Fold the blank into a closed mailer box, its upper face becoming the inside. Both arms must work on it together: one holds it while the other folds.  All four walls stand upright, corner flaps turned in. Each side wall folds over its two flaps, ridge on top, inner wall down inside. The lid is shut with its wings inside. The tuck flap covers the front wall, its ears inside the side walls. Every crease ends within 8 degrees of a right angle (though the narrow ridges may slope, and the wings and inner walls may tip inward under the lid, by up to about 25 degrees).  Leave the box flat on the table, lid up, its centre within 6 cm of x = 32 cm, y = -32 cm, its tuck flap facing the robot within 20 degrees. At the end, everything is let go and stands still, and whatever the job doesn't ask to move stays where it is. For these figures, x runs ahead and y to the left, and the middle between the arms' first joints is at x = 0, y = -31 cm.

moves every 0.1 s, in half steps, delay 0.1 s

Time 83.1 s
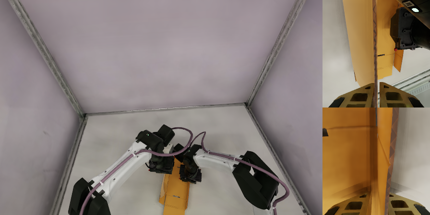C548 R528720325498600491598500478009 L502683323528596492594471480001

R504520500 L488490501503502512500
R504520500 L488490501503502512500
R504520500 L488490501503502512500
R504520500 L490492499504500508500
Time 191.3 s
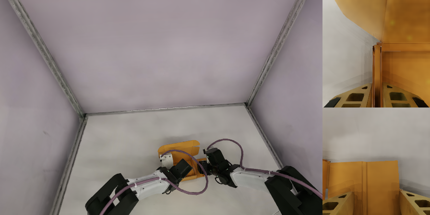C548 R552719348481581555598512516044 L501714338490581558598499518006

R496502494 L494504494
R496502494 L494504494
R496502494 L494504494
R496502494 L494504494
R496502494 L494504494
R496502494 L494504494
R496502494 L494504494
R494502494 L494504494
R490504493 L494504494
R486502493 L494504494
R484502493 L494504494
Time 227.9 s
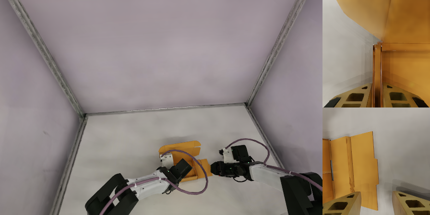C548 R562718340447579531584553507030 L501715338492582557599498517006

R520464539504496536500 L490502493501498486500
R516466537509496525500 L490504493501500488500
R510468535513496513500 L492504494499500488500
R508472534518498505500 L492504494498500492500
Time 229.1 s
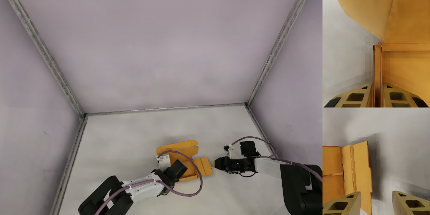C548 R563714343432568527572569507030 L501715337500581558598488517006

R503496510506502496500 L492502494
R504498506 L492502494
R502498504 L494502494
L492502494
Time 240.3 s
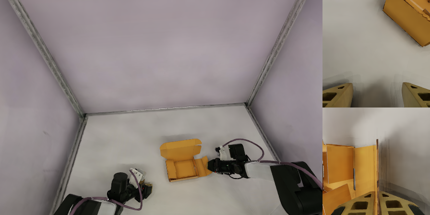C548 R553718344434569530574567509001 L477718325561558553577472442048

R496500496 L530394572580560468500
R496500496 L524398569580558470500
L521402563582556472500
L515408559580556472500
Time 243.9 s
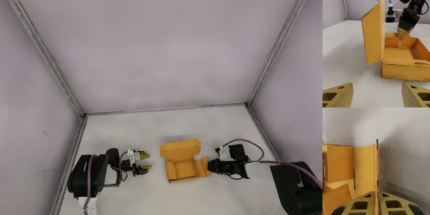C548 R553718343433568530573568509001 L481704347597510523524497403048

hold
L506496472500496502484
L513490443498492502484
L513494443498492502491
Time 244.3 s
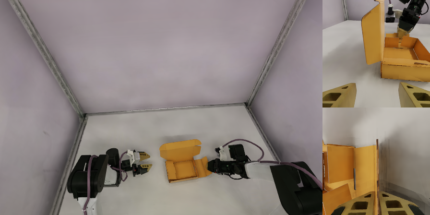C548 R553718343433568530573568509001 L481704345597510524524497403037

L512496457492480508500
L512498471485470511500
L512498467477460515500
L510504468471454516500
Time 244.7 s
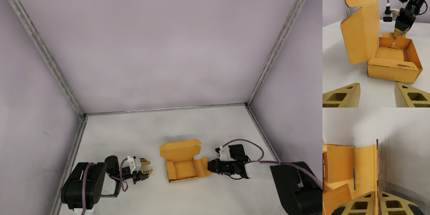C548 R553718343433568530573568509001 L482702338595513530530497405033

L506516470465450516500
L502524470461448516500
L498530472459446518500
L496532472459444518500
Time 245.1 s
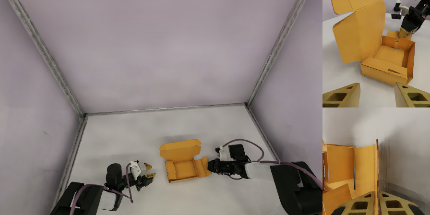C548 R553718343433568530573568509001 L486698331585524546549492413033

L498538472459442518500
L496546472457440520500
L493554474455438522500
L489554477457434522500
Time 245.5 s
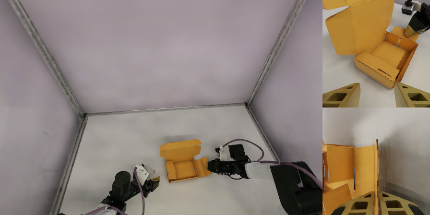C548 R553718343433568530573568509001 L490696326573536558566487426033

L487552483459434522500
L488540491463432522500
L490524497471432520500
L492516496475432521500
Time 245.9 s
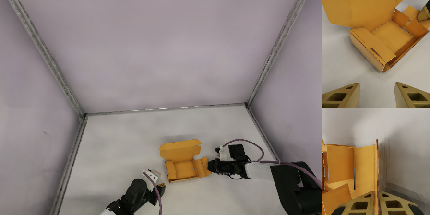C548 R553718343433568530573568509001 L494702319555555563581482444033

L492518494475432521500
L490526491473432523500
L491532489473432525500
L489532487475434525500
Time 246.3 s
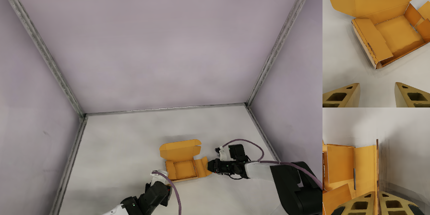C548 R553718343433568530573568509001 L499701317535568565593484467033

L493532490477436527500
L492532492479438527500
L500534496481442527500
L506536496483446527500
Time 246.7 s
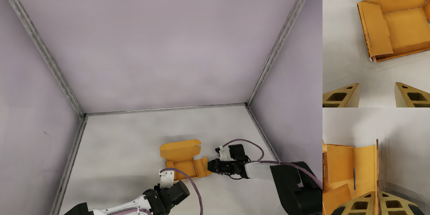C548 R553718343433568530573568509001 L504703316512579560599489493033

L520540499489460523500
L528540502497474518500
L526538501501484516500
L516532501505488514500
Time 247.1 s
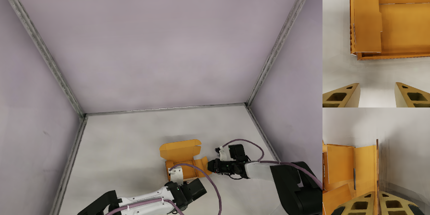C548 R553718343433568530573568509001 L512706317500584554599494509033

L504524502505492514500
L492520502507492512500
L486530507507494514500
L487540511507494512500
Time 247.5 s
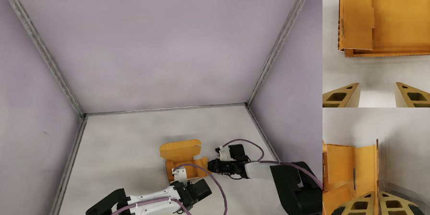C548 R553718343433568530573568509001 L515708316498585553599495511033

L487542511507494512500
L487544513507494512500
L487544513507494512500
L487546515507496510500
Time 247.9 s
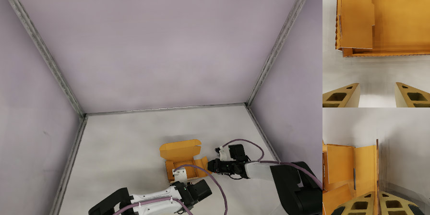C548 R553718343433568530573568509001 L515710316497585553599496511033

L487546513507496510500
L485540515507496510500
L479538517507496512500
L475538519505496514500
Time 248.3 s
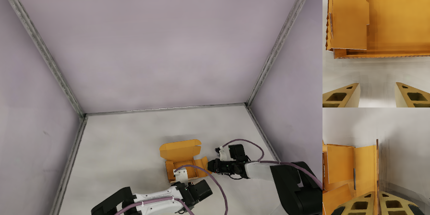C548 R553718343433568530573568509001 L517711317498584554599494512033

L475536519505496514500
L475536515505496516500
L477536511505498514500
L479534509505498514500
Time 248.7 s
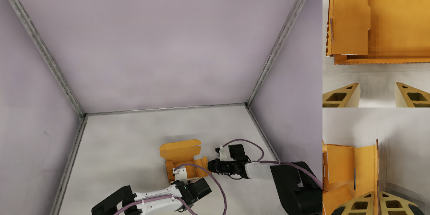C548 R553718343433568530573568509001 L516712319498584554599495512033

L479532509505498514500
L478534507505496514500
L478534507505496514500
L478528507505496512500
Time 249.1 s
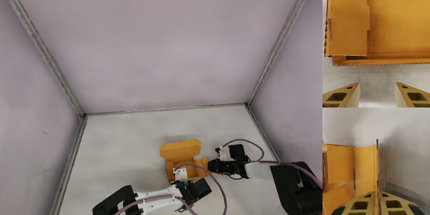C548 R553718343433568530573568509001 L516713319497584554599496512033

L484516505504498508500
L492504506
L500498504
hold
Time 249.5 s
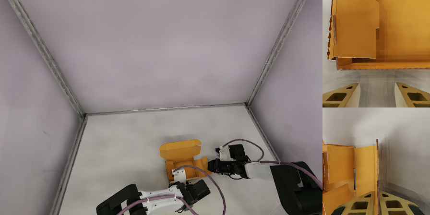C548 R553718343433568530573568509001 L514716320493583555599500513033

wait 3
L500502504
L498502508
L497502514
L499500516
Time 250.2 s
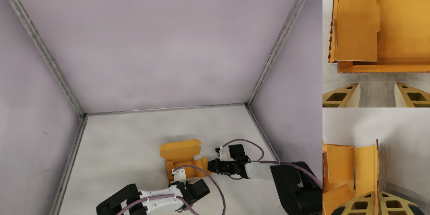C548 R553718343433568530573568509001 L513716321492583556599500513032

L501500512
L506500508
L508498506
L508498506
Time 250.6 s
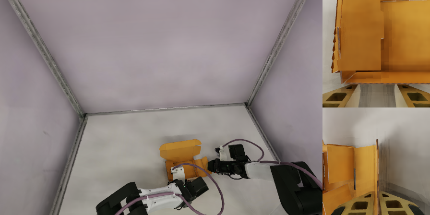C548 R553718343433568530573568509001 L512716323491582556599501513032

L508498508
L508498508
L510498509
L510498507
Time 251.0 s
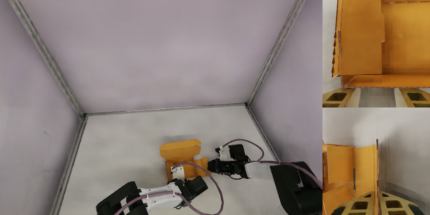C548 R553718343433568530573568509001 L512716323491582556599502513032

L510496507
L512496509
L512496507
L512496505
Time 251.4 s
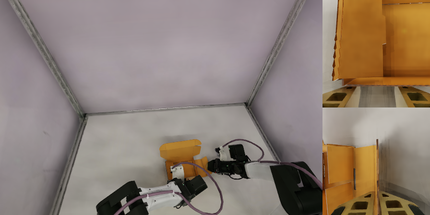C548 R553718343433568530573568509001 L511717324491582556599502513032

L514494503
L514494503
L514494503
L514494503
L514494503
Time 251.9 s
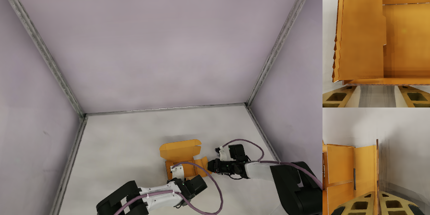C548 R553718343433568530573568509001 L511717324491582556599502513032

L512496503
L506498500
hold
hold
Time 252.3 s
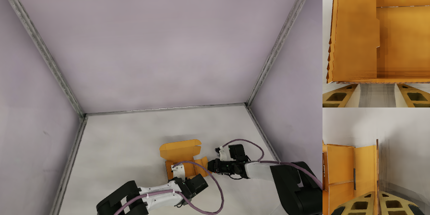C548 R553718343433568530573568509001 L513716325492583556599500513032

hold
L500500496
L500500494
L501496488
L503492480
L499466478500498500520
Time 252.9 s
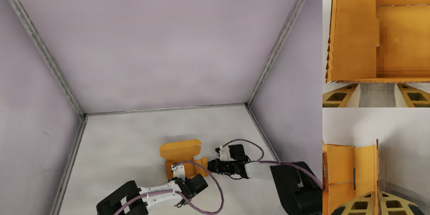C548 R553718343433568530573568509001 L513716325493583555599500513032

L497442476500498500520
L489422481502498494511
L477408489505498488500
L456422506505498476500
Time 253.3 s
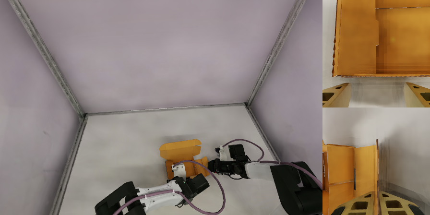C548 R553718343433568530573568509001 L513711324493583555599500513051

L439448521504498470500
L432484536502498468500
L451496553504500464500
L485498559508506460500
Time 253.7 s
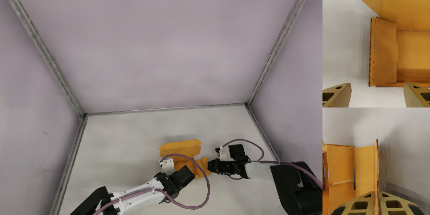C548 R553718343433568530573568509001 L503705328501583556598487517051

L505492558510508458500
L517484547512510463500
L523478527511510473500
L524480509509510482500
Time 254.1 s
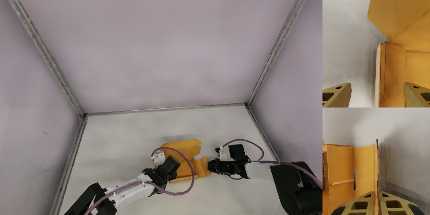C548 R553718343433568530573568509001 L500707337512581557595473518051

L518494501507508488500
L512508497507504490500
L506514496504504492500
L504520494502502494500
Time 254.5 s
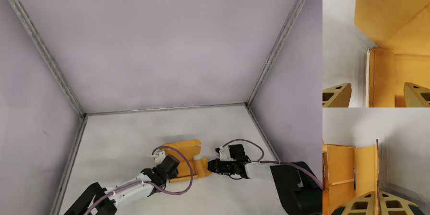C548 R553718343433568530573568509001 L502706338517579559594468515051

L506522496
L504526494
L502528494
L502522492
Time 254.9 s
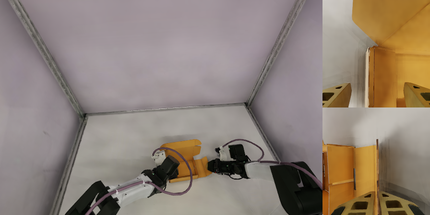C548 R553718343433568530573568509001 L502709339518579559593467514051

L508514494503502488491
L512508497505502478491
L510506497505502478494
L508500498503500482500
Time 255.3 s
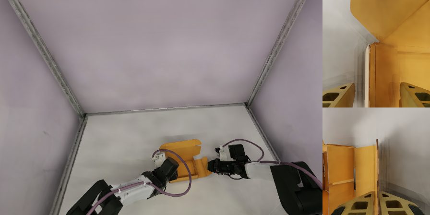C548 R553718343433568530573568509001 L503712338521578559592464513043

L510494501503500486500
L508492498503500490500
L506494498502498492500
L504496498502498492500
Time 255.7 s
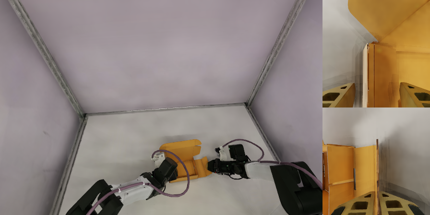C548 R553718343433568530573568509001 L504712339524577559591461513043

L502496496502498494500
L500498496
L502494498
L504492498
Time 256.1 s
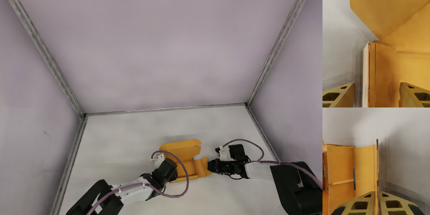C548 R553718343433568530573568509001 L503713338525576560590460513043

L504492498
L502494498
L500494500
L498494500
L502494502500502502500
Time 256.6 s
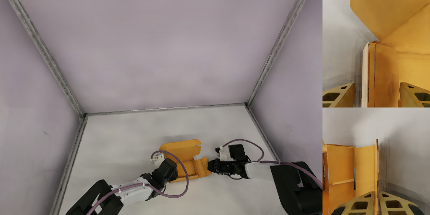C548 R553718343433568530573568509001 L504712338525576560590459514043

L506498504500502504500
L508502502497502510494
L508504504497502516494
L508504504497502522494
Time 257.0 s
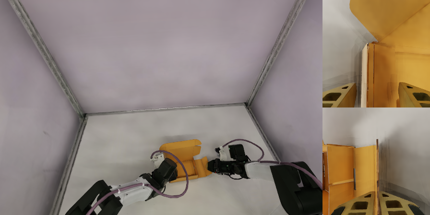C548 R553718343433568530573568509001 L504711339526576560590459514039

L506510502497502526500
L500522498494502534495
L494532498492500540500
L494532498492502542500
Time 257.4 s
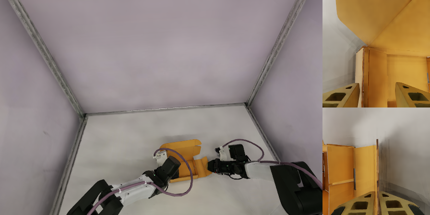C548 R553718343433568530573568509001 L506709340521577561592464514033

L494530496492502542500
L494530494492504540495
L492528494492504538495
L492528494492504536495
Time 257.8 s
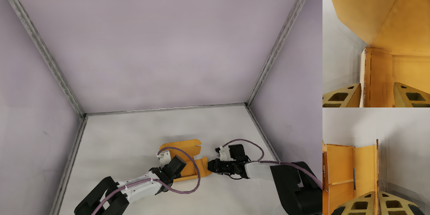C548 R553718343433568530573568509001 L505711340510580559596476515029

L494526494492504534500
L492526494492504534495
L492526492492506532500
L492526492494506528495
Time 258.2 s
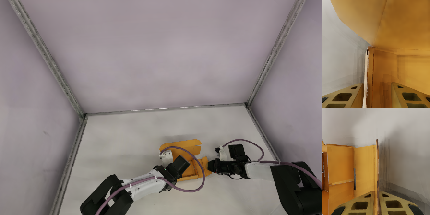C548 R553718343433568530573568509001 L505711340502582558598486516024

L492524492495506526500
L492524494493506526495
L492524494493504526500
L492524494495504524495
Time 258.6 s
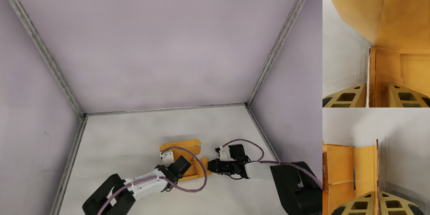C548 R553718343433568530573568509001 L504712340499582557598491516018

L492522494495504520500
L492522494495504518500
L492522494495506518500
L492522494495506518495
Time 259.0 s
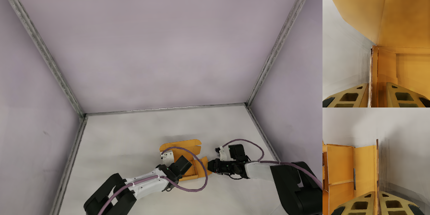C548 R553718343433568530573568509001 L504712340497582557598493516015

L492522494495504518500
L492522494495504516500
L494522494495504514500
L496518494495504512500
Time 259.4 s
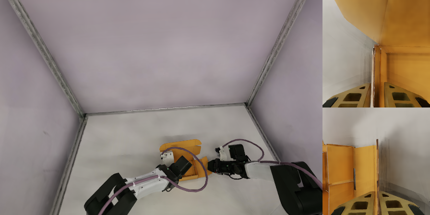C548 R553718343433568530573568509001 L503713340495582557599495515010

L496510496497504510500
L494500500500502506500
L496496502
L496498502
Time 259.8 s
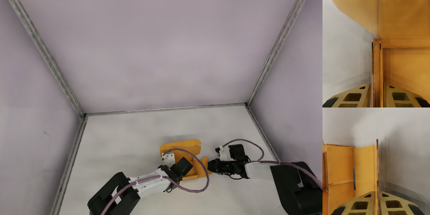C548 R553718343433568530573568509001 L503715339493583555599499513010

L496498502
hold
hold
hold
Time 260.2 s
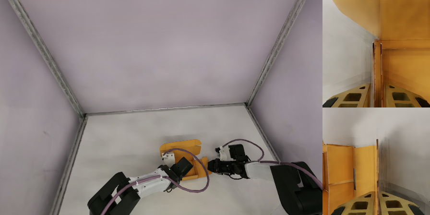C548 R553718343433568530573568509001 L503715339492583555599500513010

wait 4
L496500500
L496500500
L496500500
L496500498
L496500498
L496500498
L496500498
hold
hold
L502496500
L502494502
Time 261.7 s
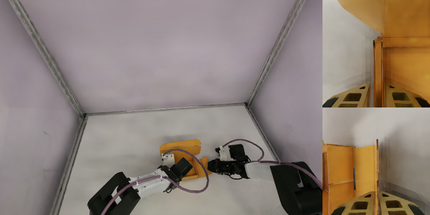C548 R553718343433568530573568509001 L502716338492583555599501513010

L502494502
L502494502
L504494502
L504494502
L502494502
L502496502
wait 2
L502502500500500500508
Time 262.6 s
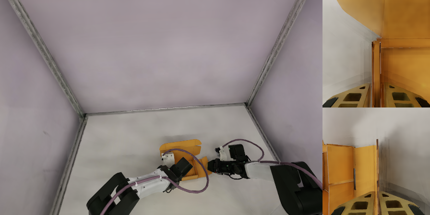C548 R553718343433568530573568509001 L502715338493583556599500513010

L502502500500500500508
L500502500500500500505
hold
hold
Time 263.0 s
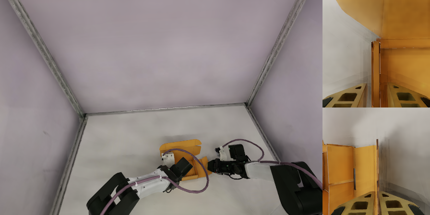C548 R553718343433568530573568509001 L502715339493583556599500513017

hold
L500502498498500502506
L500502498498500502506
hold
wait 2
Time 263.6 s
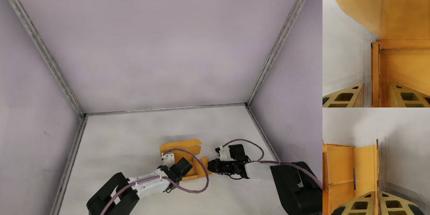C548 R553718343433568530573568509001 L503715339493583556599500513022

hold
L498502500498500502506
L498502500498500500506
hold
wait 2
